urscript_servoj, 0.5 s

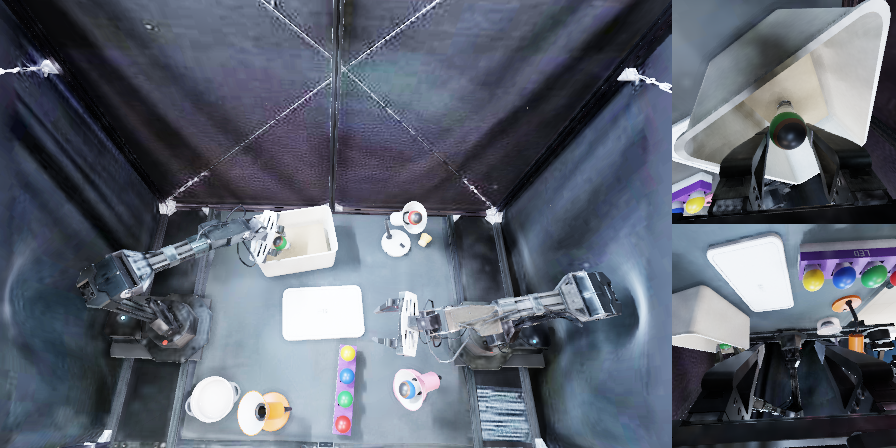R joints 9 -29 39 -15 41 -157, -18 -125 224, 7 65 -76, -100 10 -1, 61. L joints 39 -6 29 -1 44 -124, 242 158 139, 22 -31 -92, 92 -24 30, 39. Camera -219 6 1230, 44 -1 -90, 2 -100 3
servoj([0.1596, -0.5100, 0.6828, -0.2690, 0.7098, -2.7338]) # right
rq_move(4) # right
servoj([0.6849, -0.0979, 0.5020, -0.0211, 0.7653, -2.1580]) # left
rq_move(94) # left

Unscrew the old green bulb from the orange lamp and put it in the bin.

rq_move(0) # right
servoj([0.6796, -0.1001, 0.5064, -0.0072, 0.7602, -2.1711]) # left
rq_move(43) # left
